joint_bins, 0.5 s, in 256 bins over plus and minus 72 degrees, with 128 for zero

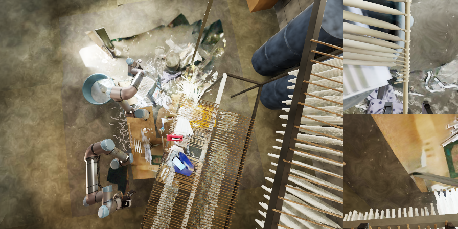R joints 44 -127 110 -95 -70 -42, 375 -411 425, 50 -2 -87, 1 100 -2, 88. L joints 198 -69 104 -136 -101 48, -270 904 95, 13 23 -97, -87 50 0, 38. Camera 410 420 1510, -3 6 -100, 91 42 0

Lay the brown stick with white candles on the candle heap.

128 128 128 128 128 128 255 128 129 128 126 128 128 109
